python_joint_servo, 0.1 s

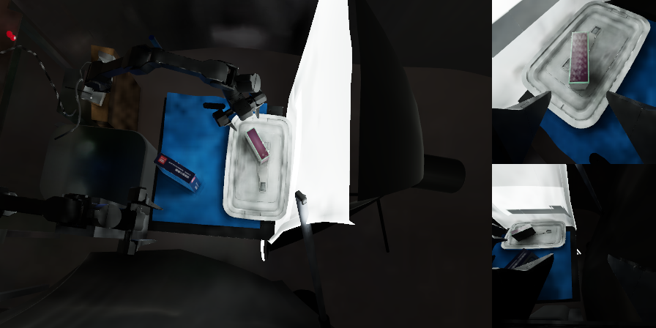R joints -1 69 73 -45 1 0, 346 -259 278, 77 -3 -64, -3 -100 0, 86. L joints -5 138 125 -50 24 44, 563 133 85, 38 -44 -81, -80 -60 -5, 86. Camera 609 -286 1408, -2 20 -98, 99 11 0
right.servo_j([-0.020, 1.197, 1.279, -0.779, 0.009, 0.001])
right.gripper.move(0.086)
left.servo_j([-0.080, 2.410, 2.190, -0.878, 0.419, 0.761])
left.gripper.move(0.086)

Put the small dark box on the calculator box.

left.servo_j([-0.095, 2.435, 2.185, -0.829, 0.413, 0.745])
